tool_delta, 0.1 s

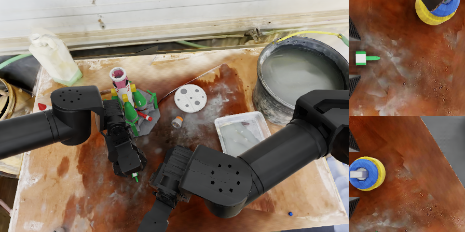R -13 679 96, -3 100 2, -90 -4 44, 61. L -134 740 168, 9 97 -23, -92 0 -39, 46. Camera 761, 0 90 44, 100 0 0

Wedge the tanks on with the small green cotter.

R500499493500500500501 L500500503500500500499
